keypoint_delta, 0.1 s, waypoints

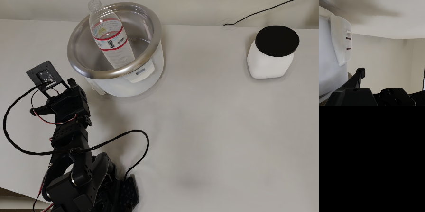R -294 353 265, -43 25 86, -89 3 -46, 98. Camera 473, -15 87 46, 99 17 0

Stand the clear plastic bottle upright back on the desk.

R512454491509494502499495502
